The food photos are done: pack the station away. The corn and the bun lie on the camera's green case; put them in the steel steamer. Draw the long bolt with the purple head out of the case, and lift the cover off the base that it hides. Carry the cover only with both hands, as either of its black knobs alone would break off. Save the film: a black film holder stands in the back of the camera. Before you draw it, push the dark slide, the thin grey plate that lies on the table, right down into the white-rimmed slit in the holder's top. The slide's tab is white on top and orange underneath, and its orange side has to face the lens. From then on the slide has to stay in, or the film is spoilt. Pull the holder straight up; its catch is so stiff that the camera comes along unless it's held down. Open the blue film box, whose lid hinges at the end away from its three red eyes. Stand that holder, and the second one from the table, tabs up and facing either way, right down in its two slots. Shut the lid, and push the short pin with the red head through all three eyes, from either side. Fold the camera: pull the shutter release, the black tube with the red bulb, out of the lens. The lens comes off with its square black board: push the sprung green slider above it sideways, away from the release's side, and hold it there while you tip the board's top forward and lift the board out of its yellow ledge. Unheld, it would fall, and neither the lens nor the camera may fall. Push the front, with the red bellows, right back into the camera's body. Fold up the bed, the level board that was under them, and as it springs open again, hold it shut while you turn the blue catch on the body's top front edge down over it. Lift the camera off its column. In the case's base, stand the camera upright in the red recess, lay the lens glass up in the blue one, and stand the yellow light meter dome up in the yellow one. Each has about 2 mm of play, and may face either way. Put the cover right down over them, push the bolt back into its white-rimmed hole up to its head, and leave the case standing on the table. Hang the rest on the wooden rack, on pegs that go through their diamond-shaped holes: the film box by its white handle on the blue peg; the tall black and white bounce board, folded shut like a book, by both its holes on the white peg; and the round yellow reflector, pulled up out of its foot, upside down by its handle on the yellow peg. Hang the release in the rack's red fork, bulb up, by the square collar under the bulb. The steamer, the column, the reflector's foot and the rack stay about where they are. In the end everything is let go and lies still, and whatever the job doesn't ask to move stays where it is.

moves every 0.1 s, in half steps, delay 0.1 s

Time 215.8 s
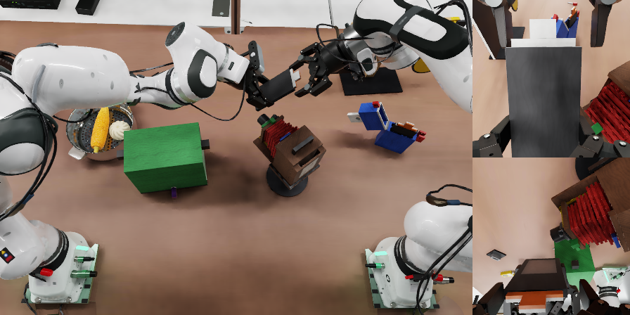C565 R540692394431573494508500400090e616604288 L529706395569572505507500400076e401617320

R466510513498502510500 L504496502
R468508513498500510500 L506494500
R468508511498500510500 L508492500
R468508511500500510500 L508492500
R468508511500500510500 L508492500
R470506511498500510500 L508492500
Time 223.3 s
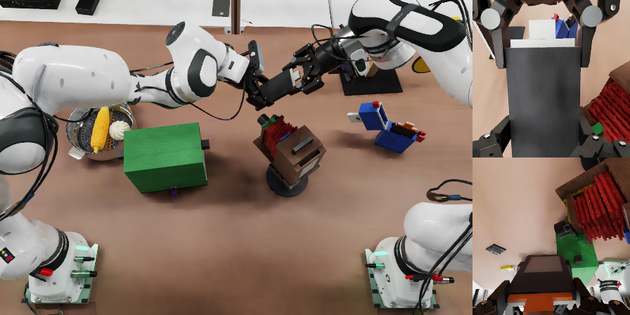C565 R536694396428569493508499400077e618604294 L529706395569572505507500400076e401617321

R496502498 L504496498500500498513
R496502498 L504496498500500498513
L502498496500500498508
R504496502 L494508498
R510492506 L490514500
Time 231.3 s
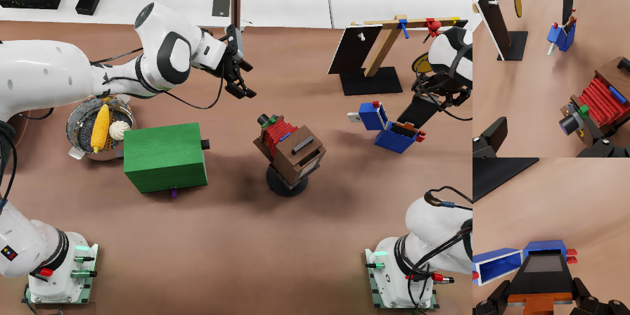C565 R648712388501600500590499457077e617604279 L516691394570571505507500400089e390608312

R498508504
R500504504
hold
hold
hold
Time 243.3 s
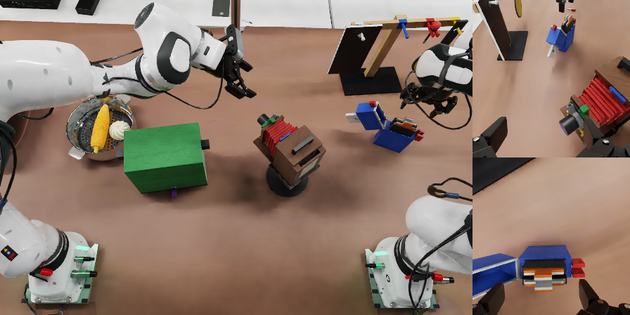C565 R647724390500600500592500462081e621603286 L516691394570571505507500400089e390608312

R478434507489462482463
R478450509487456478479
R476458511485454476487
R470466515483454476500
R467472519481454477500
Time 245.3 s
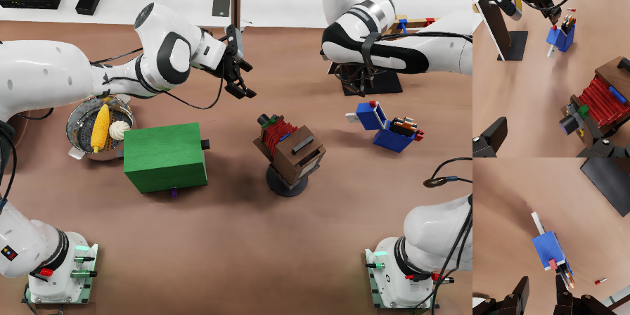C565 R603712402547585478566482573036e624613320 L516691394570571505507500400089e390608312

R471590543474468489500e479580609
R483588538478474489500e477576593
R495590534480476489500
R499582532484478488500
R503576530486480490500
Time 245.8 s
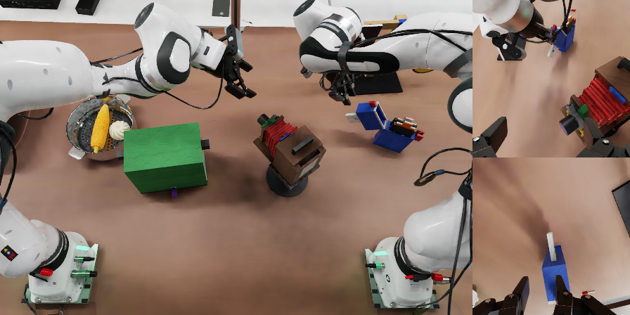C565 R597728404555579473550495587036e622624335 L516691394570571505507500400089e390608312

R505564528490484490500
R513550526494488490500
R517538524498492492500
R521530521502494492500
R521524521504494492500
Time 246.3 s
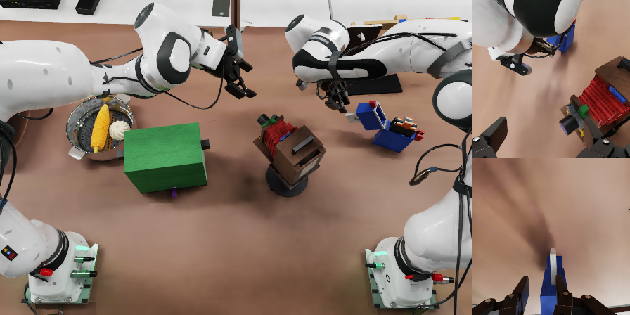C565 R598740404558576471543502590036e621631342 L516691394570571505507500400089e390608312

R519522519504494494500
R517524520504494494500
R519526517504494494500
R519528517506494494500
R519526517506494494500
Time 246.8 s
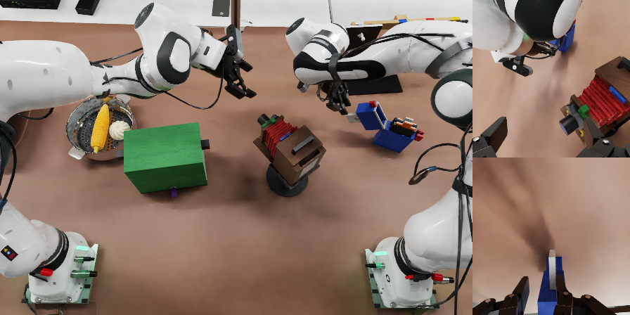C565 R599742404559575470542503591036e621632343 L516691394570571505507500400089e390608312

R515522518506494494500
R515518518508494496500
R513514518508494496500
R513512518508494496500
R513512518508494494500
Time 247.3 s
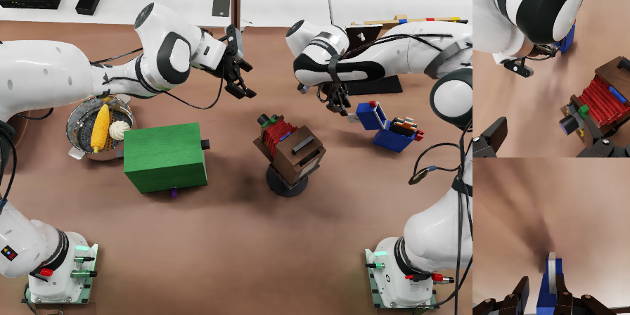C565 R600744404559575469542504591036e621633344 L516691394570571505507500400089e390608312

R513512518508496494500
R510510514506496496500
R506508508
R502506504
hold
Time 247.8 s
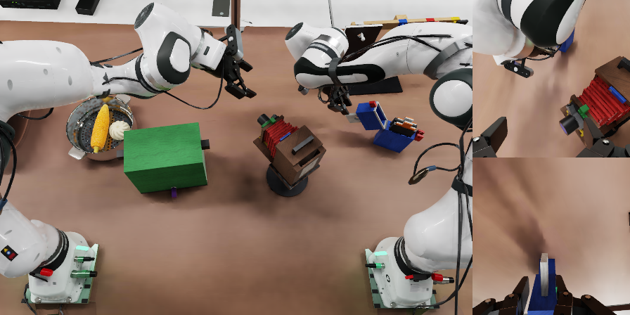C565 R602745406562574473539501592036e621633344 L516691394570571505507500400089e390608312

hold
hold
hold
hold
R508516496
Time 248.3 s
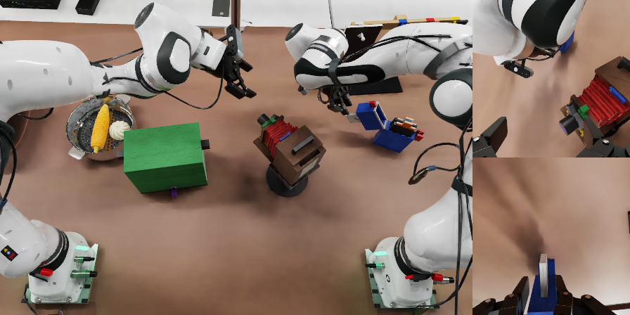C565 R602745406562574474540500592036e621634344 L516691394570571505507500400089e390608312

R516528494500502500500
R520530493
R524532491
R522526491
R520522491
R518516491
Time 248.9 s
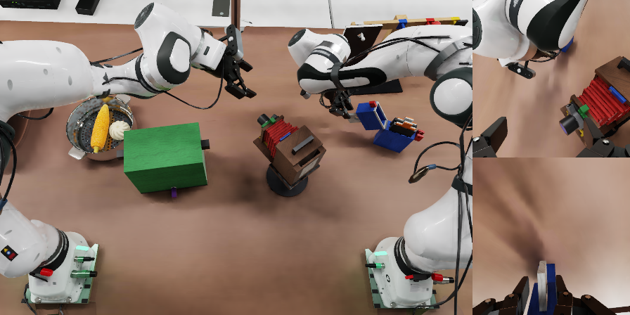C565 R605751405561574473541500591036e623634345 L516691394570571505507500400089e390608312

R516514494
R514512494
R514512494
R514512494
R512508496
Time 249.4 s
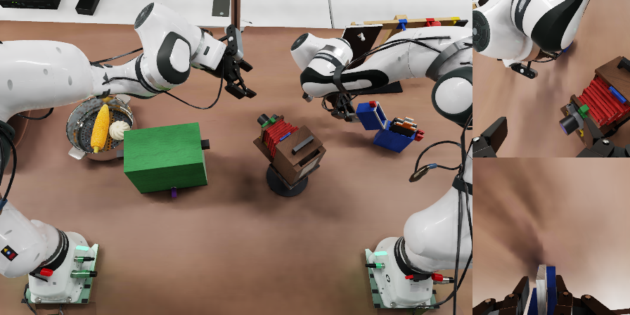C565 R607753404561574473540500591036e624635345 L516691394570571505507500400089e390608312

R508504496
R506502498
R504500498
R504498500
R504498500
R504498500500500500464
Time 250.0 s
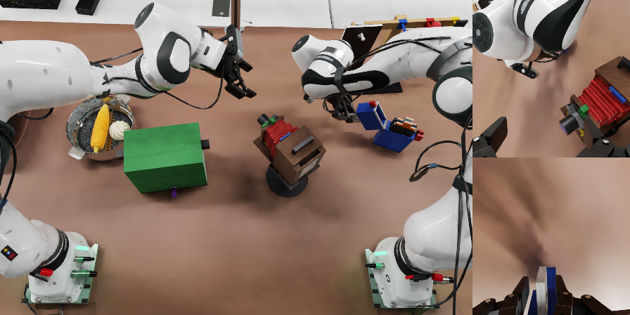C565 R608754404561574473541500591036e624635345 L516691394570571505507500400089e390608312

R504498500500500500464
R502498500500500500465
R502498500500500500481
R502498500500500500489
R502498500500500500489
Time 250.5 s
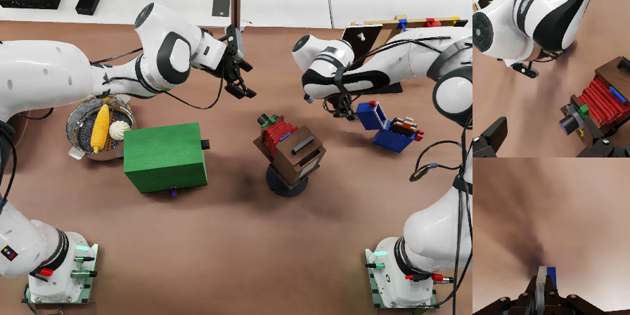C565 R608755404561574473541500591011e625634345 L516691394570571505507500400089e390608312

R502498500500500500489
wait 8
R498482500506500514490
R496464500513500530490
R494448498517500542490
R494432492519498549490
R498428486519498549490
R499428482519496547490
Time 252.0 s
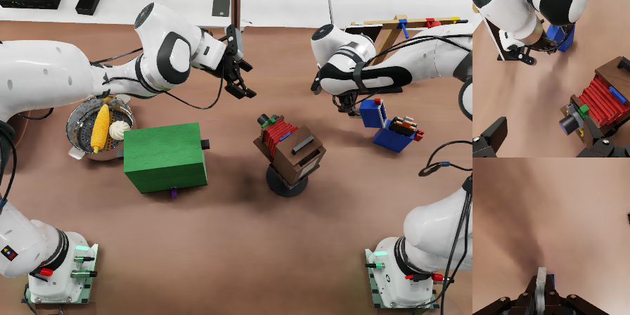C565 R608749406544587480542499591011e631624335 L516691394570571505507500400089e390608312

R503432480519496545490
R505434478519496545490
R509436478521498545490
R515438476521500543490
R519440475521500541490
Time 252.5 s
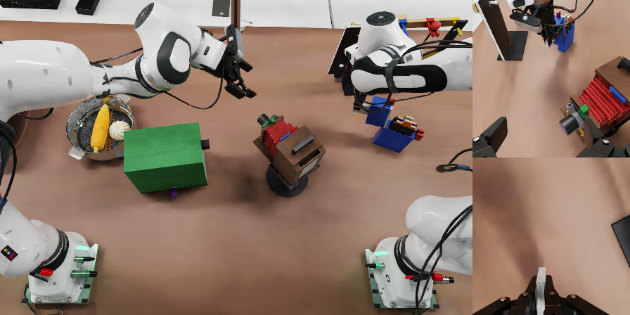C565 R609739405512599493541501591011e632609312 L516691394570571505507500400089e390608312

R521444475521500539490
R523446475523500539490
R523448479523500541490
R523450479523498543490
R520452483523496545490
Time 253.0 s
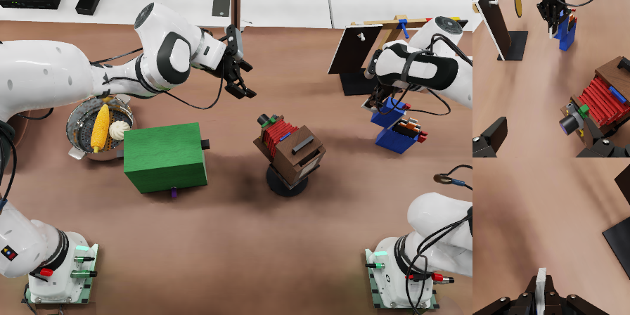C565 R615730402483598508542500591011e619604293 L516691394570571505507500400089e390608312

R513456482521496547490
R509458482521494549490
R507462482521494551490
R505462482521494551490
R508464484522494553490
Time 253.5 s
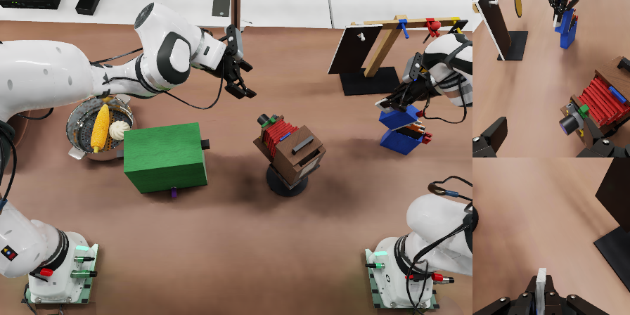C565 R624723398456587522543499590011e619604285 L516691394570571505507500400089e390608312

R510468484522494553490
R512472486524494555490
R514478490524494555490
R518484495524494557490
R520490499524494557490
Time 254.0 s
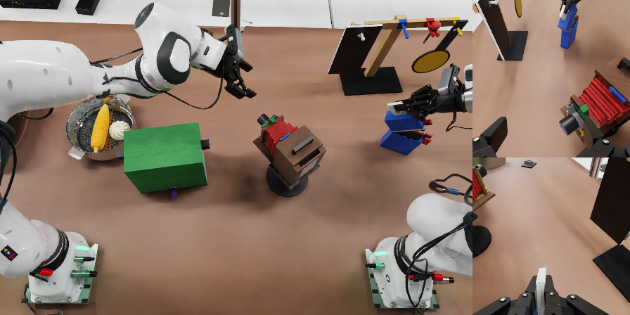C565 R631719392433567532542498591011e625603286 L516691394570571505507500400089e390608312

R524496503524496559490
R528502507524494559490
R528508511522494557490
R526514515520494553490
R517516522515494544490
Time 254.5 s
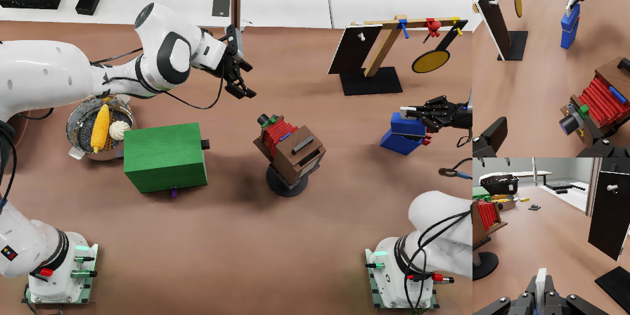C565 R638717387417538540543498590011e639605294 L516691394570571505507500400089e390608312

R511520524513494536490
R507522524513494530490
R505524522513494526490
R503522522509496520490
R507522520509496518490
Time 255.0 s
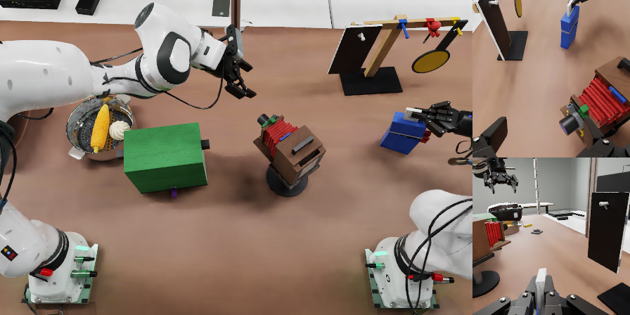C565 R642717386411519541542500591011e652609303 L516691394570571505507500400089e390608312

R511524518509496518490
R512524516511496520490
R512524516511496520490
R511524518508496516490
R507522520506496510490
